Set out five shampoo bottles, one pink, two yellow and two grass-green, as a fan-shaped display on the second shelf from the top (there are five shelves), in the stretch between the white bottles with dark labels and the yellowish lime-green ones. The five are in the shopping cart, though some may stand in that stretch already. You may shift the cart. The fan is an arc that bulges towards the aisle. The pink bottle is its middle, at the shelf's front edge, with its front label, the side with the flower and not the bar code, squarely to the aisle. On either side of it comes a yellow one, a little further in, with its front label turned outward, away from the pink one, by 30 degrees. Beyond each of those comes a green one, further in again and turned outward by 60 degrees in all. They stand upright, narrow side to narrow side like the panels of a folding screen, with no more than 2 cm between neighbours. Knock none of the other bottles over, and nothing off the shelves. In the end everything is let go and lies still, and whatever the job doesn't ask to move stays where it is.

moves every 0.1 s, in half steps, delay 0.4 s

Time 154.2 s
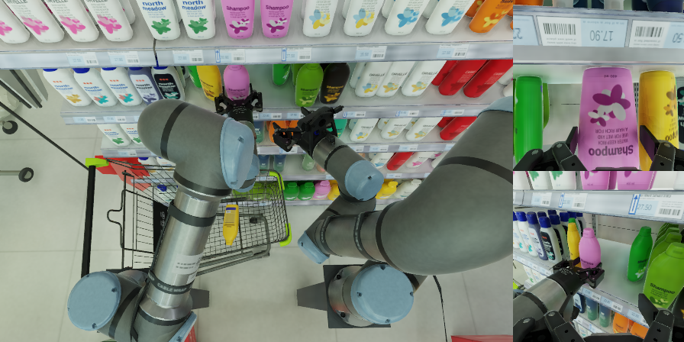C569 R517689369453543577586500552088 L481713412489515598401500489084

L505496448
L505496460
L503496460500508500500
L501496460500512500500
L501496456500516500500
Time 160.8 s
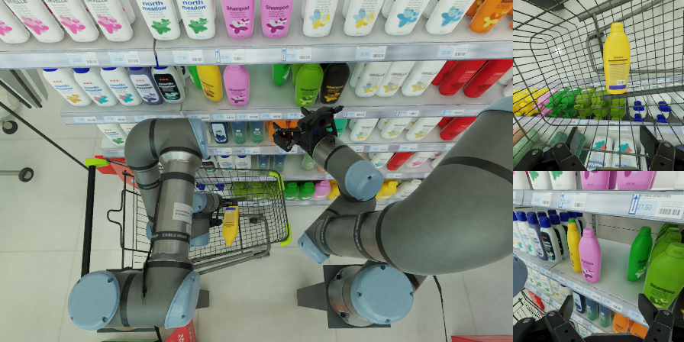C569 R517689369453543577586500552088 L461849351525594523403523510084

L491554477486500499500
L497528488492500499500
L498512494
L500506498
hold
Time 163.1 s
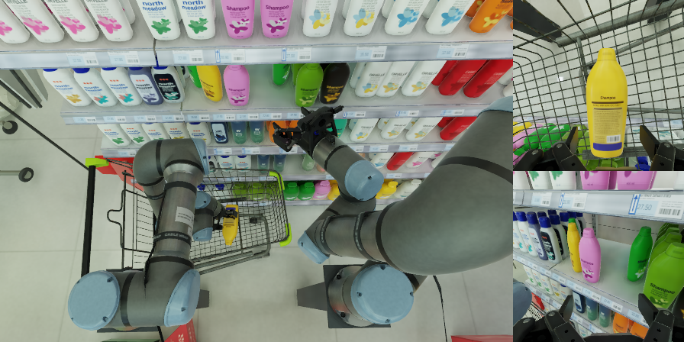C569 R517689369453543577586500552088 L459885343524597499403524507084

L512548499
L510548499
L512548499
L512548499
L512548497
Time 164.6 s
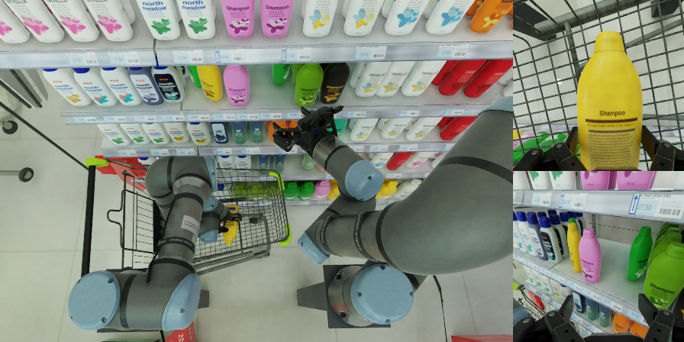C569 R517689369453543577586500552088 L463902344524597498403524508080

hold
hold
hold
hold
L500486502
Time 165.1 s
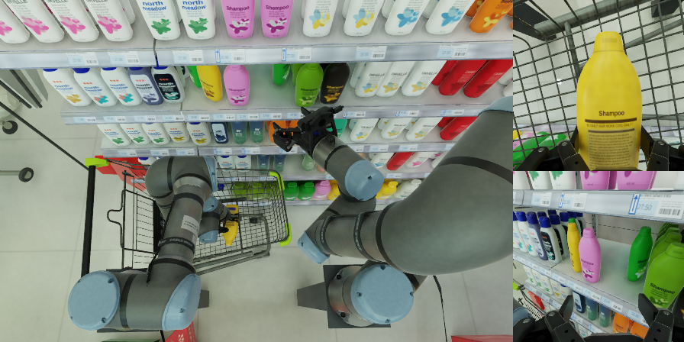C569 R517689369453543577586500552088 L463902343524597498403524508076

L500474502
L498464502
L498456500
L496454500
L496452500
L494450500
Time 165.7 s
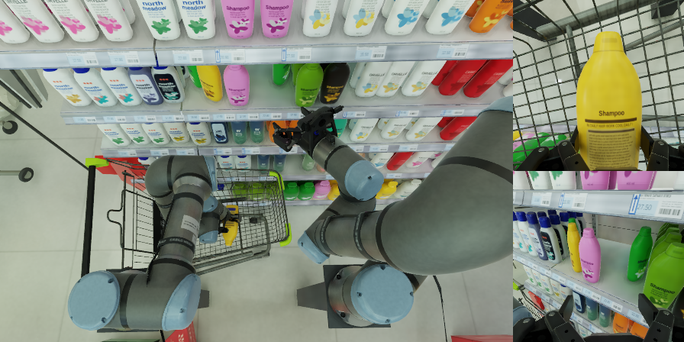C569 R517689369453543577586500552088 L463901343524597497403524507076

L496452500
L494452500
L494452500
L494452500
L494452500
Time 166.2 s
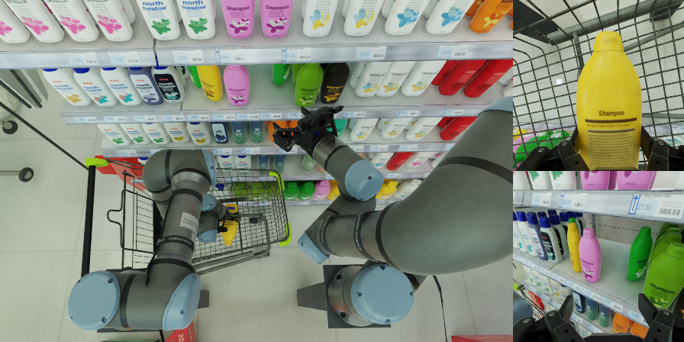C569 R517689369453543577586500552088 L463894342524597498403524508076

L494450500
L496456500
L496466500
L498478502
L498488502
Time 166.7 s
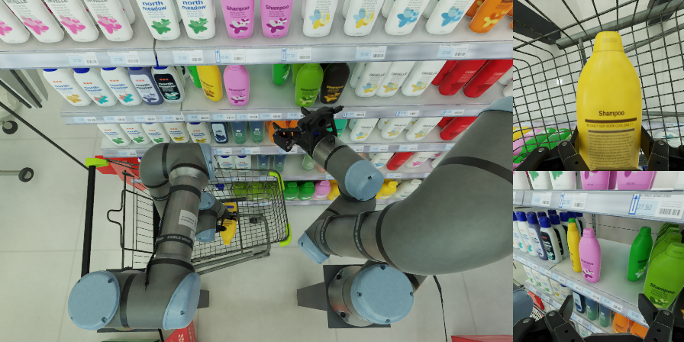C569 R517689369453543577586500552088 L462887342524597498403524508076

L498494502
hold
hold
hold
hold
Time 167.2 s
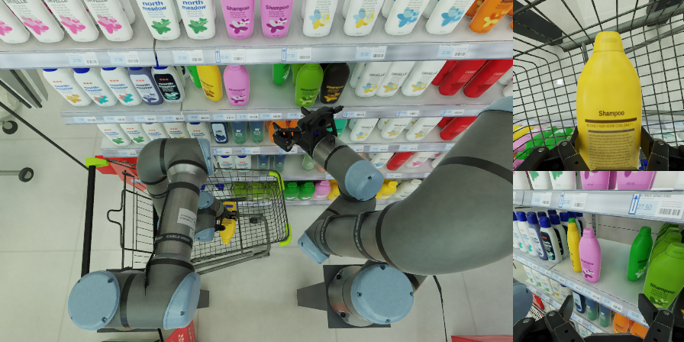C569 R517689369453543577586500552088 L462883341524597498403524508076

L504496502496498498490
L512482503487494491490
L522462501475486482490
L532434502462478473490
L542406503450470467490
L546382503442464462490
L546368505442460460490
L542370507446462464490
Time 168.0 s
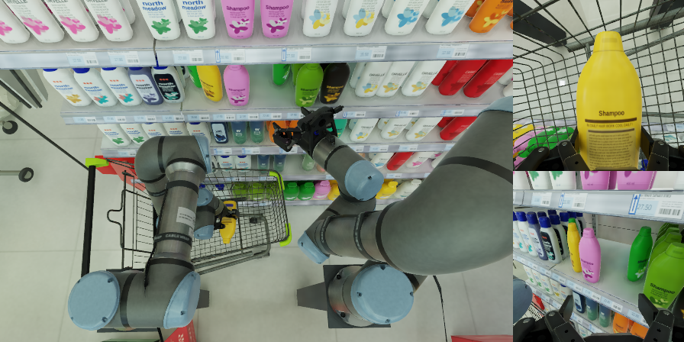C569 R517689369453543577586500552088 L463880342527596494404527504076

L532392506458470471490
L522424503471480482490
L512454501483488489490
L508476501490494493490
L504488498494496498490
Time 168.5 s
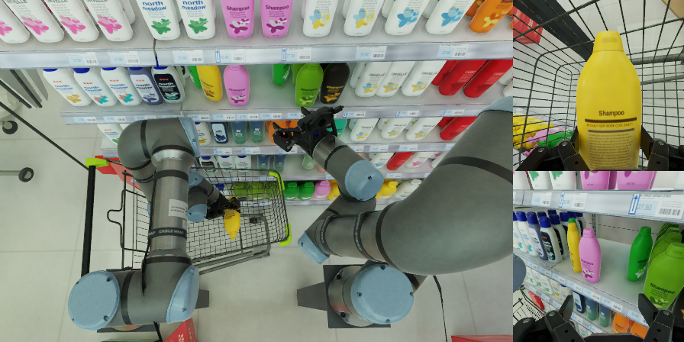C569 R517689369453543577586500552088 L469864343547585475412542478076

L502494498
hold
hold
hold
L502498500
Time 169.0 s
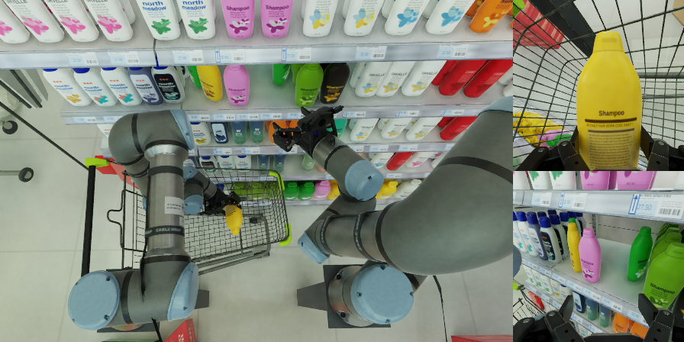C569 R517689369453543577586500552088 L471857343554579471416545468076

L502494496494498496490
L507484492488496493490
L511472487481492489490
L513456485473488482490
L517440481463484478490
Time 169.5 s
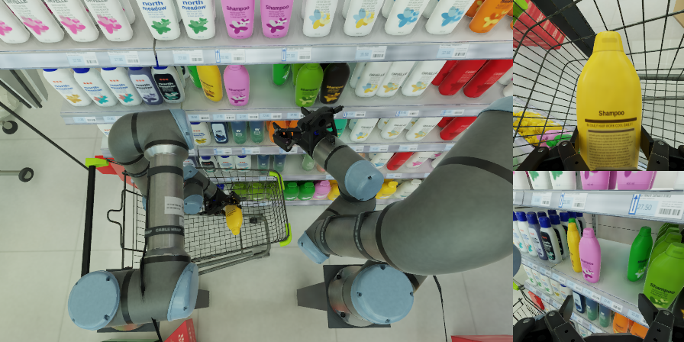C569 R517689369453543577586500552088 L471856343554579470417545467076

L519424481456480473490
L521408483450476471490
L523390489444472468490
L522376497442468466490
L522362507438464466490
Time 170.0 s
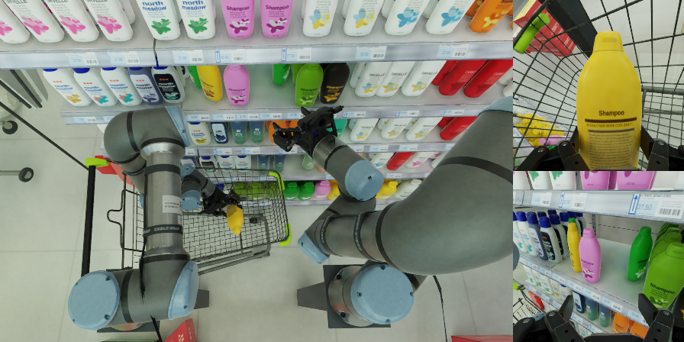C569 R517689369453543577586500552088 L473851341561571464422546458076

L519352517436462466490
L514346527436460466490
L509342539436458468490
L505344548438458468490
L498348556440458470490
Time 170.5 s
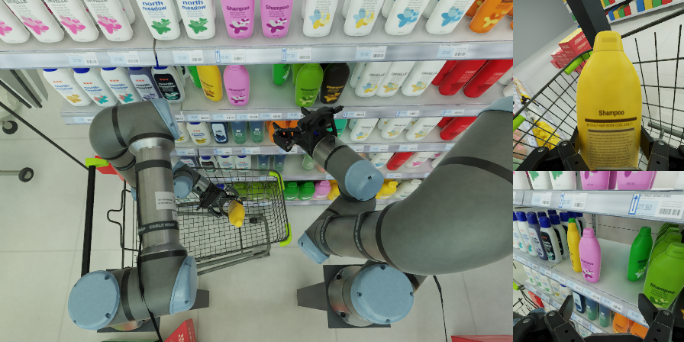C569 R517689369453543577586500552088 L476834339577548457437542434076

L494358560444460474490
L490370561447462477490
L488384559453466481490
L486402553459472483490
L487422545467476488490
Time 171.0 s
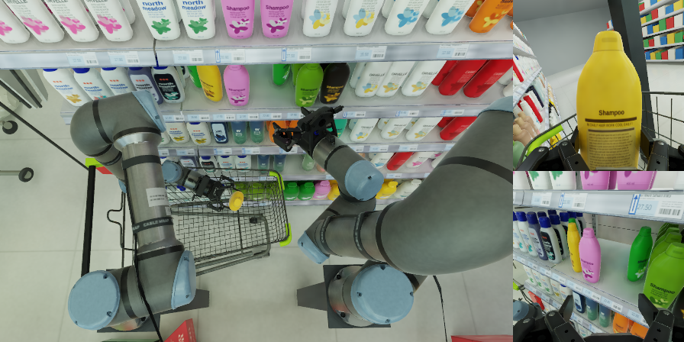C569 R517689369453543577586500552088 L478811344591520464460524411076

L490444533477484490490
L493466522484490493490
L495480514492494495490
L497492508
L498496504
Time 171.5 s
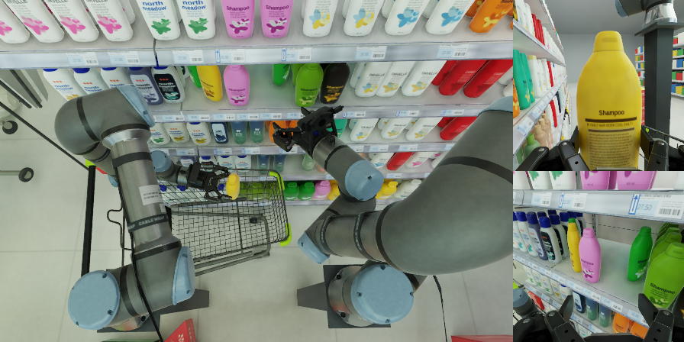C569 R517689369453543577586500552088 L476794353597503478478505403076

hold
hold
R496502502
R486504505502500500500
R467508512504498502500
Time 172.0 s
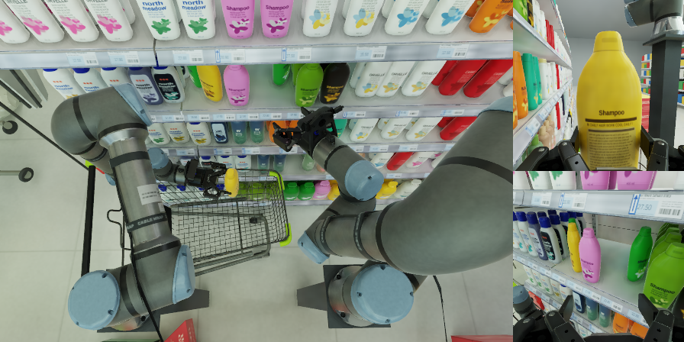C569 R517689369453543577586500552088 L476791355598500481481500402076

R447514519508494505500
R426522525510492507500
R406534528512490507500
R390548529514488507500
R378564526515486509500
R368580519515484511500
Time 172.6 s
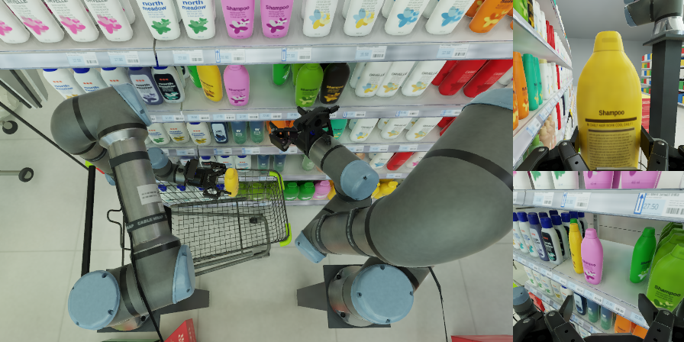C569 R514690370452541577585500553088 L476791355598500481481500402076

R367600509517482511500
R368618497517482513500
R377636482519480513500
R390652465519480515500
R409666448519480515500
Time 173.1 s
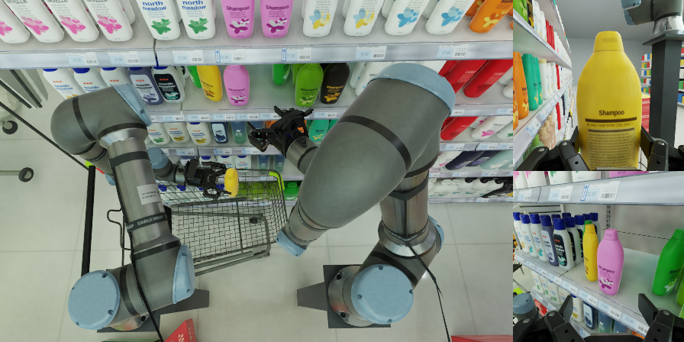C569 R497697374445534577581500558088 L475791355598500481481501402076

R432674433519480517500
R457678419517482517500
R482676409517482517500
R507670400515482517500
R529660398515484515500
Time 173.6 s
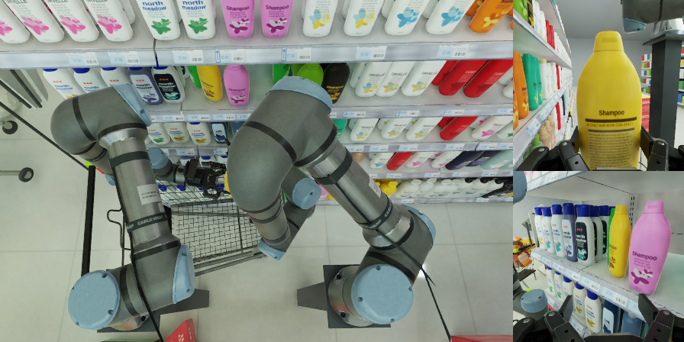C569 R479718372436522573575500566088 L475791355598500481481500402076

R545646399513484515500
R558630404513486513500
R564612412511488513500
R565592424509490511500
R558572438507492509500
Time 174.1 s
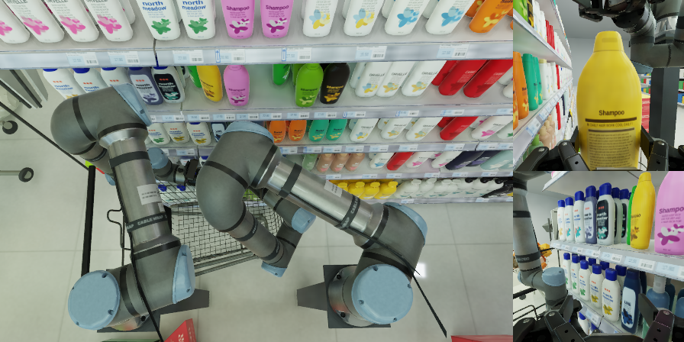C569 R475744358427510568568500573088 L475791355598500481481500402076

R545550455504494506500
R530532472
R517518483
R509508493
R504504496
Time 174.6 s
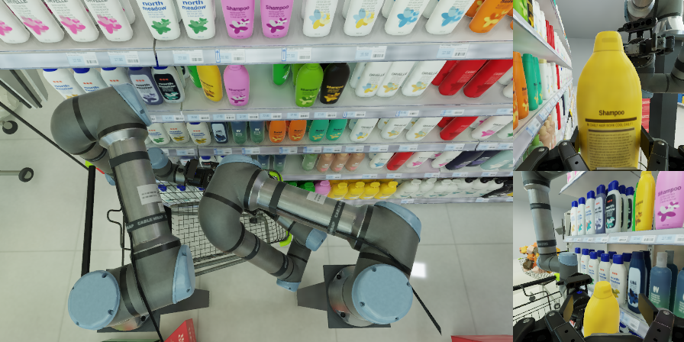C569 R484760346423502564564500577088 L475791355598500481481500402076

hold
hold
hold
hold
hold
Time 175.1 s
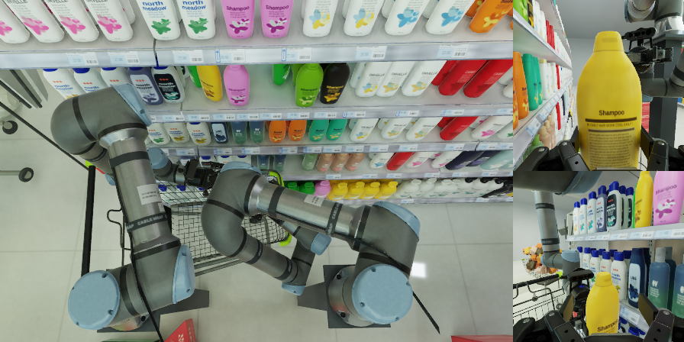C569 R487763343422500563563500578088 L475791355598500481481500402076

R491500507500500500484
R483498515500500502484
R472498522500500502484
R466496528
R462496532500500502495
R462496534
R462496534498500504500
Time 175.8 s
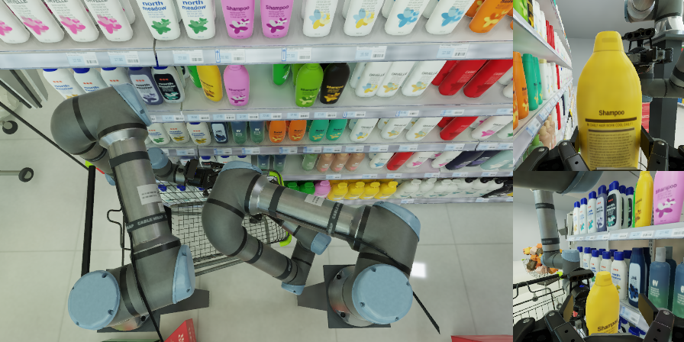C569 R486763344422500563563501578082 L475791355598500481481500402076

R462496532
R470496524
R472496522
R474496522
R474496522
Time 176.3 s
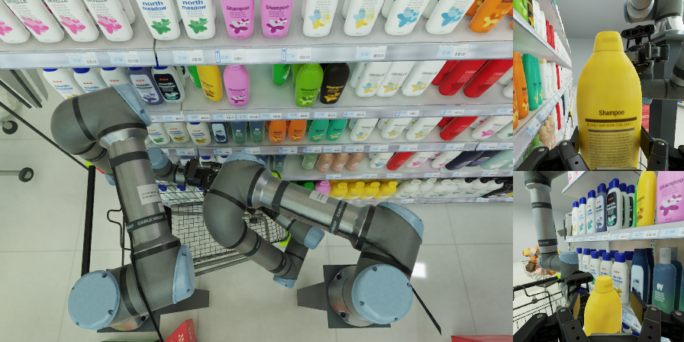C569 R481763348422499563563502578072 L475791355598500481481500402076

R475498520
R475498520
R477498519
R479498517
R481498515
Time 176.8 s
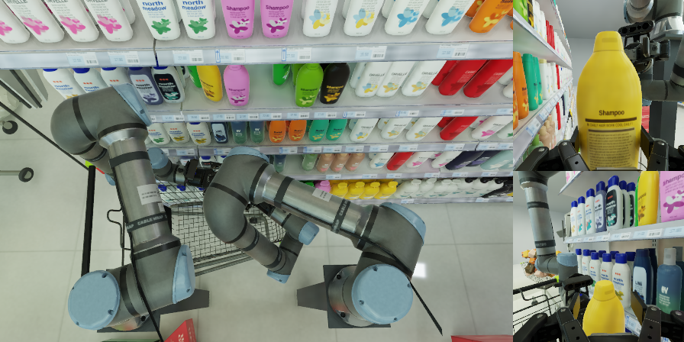C569 R477762351422499563563503578072 L475791355598500481481500402076

R481498515
R483498513
R485498511
R487498511
R487496509
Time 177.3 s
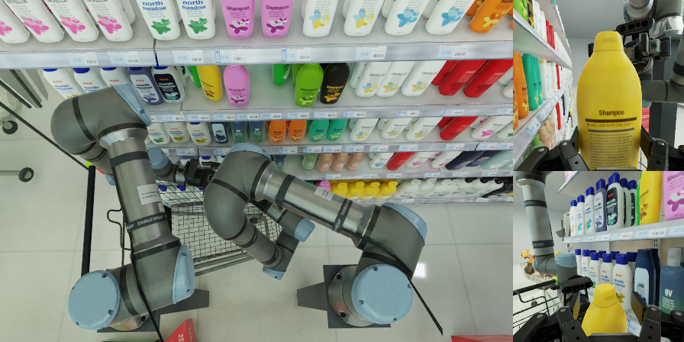C569 R474762354422499563563503578072 L475791355598500481481500402076

R489496509
R489496507
R489498507
R491498507
R491498507
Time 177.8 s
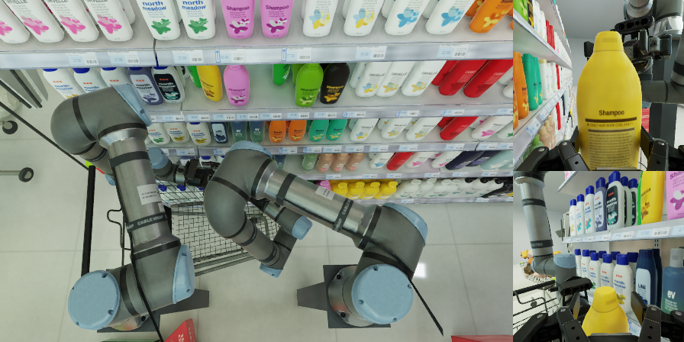C569 R472762356422499563563503578072 L475791355598500481481500402076

R492498505
R492498505
R492498505
R492498505
R491498507
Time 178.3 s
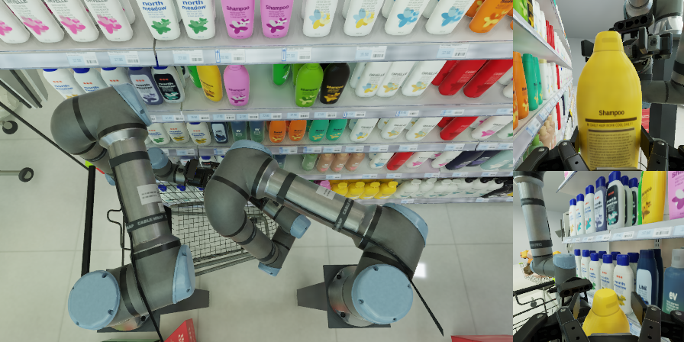C569 R471762357422499563563503578072 L475791355598500481481500402076

R492498505
R494498506
R494498506
R496498504500500500460
R496498504500500500460
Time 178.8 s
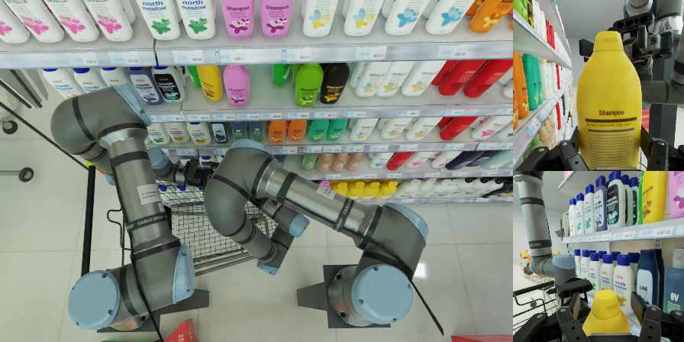C569 R470762357422499563563503578072 L475791355598500481481500402076

R496498502500500500460
R498498502
R498498502500500500460
R498498500500500500460
R500498500500500500466
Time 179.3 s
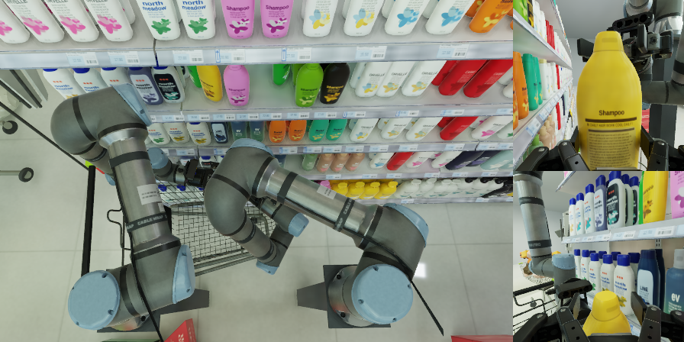C569 R469762358422499563563503578066 L475791355598500481481500402076

R500498500500500500467
R500498500500500500467
hold
hold
hold
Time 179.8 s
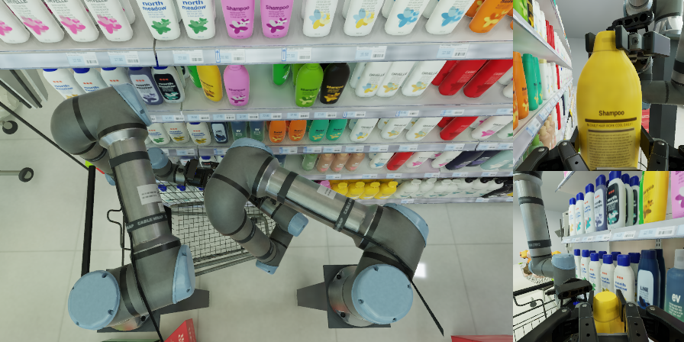C569 R469762358422499563563503578033 L475791355598500481481500402076

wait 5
L500500500500500502514
L500500500500500502512
L500502500500500502512
L500502502500500500512
L500502502500500500511
R500506500
R500506500
